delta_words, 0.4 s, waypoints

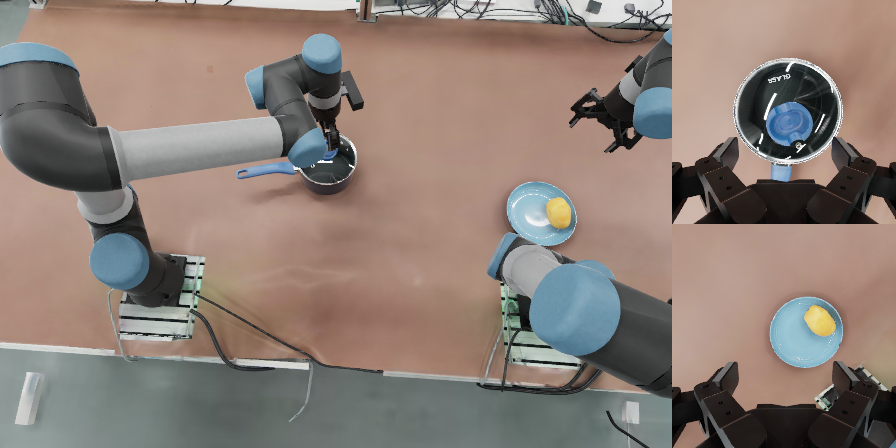R 578 799 497, 0 100 -2, 71 -1 -70, 85. L -23 916 575, 0 100 0, 34 0 -94, 85. Camera 1124, 0 94 34, 100 0 0

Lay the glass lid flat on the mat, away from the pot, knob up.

R right 0 L right 5 down 4 near 3 tipaway 0
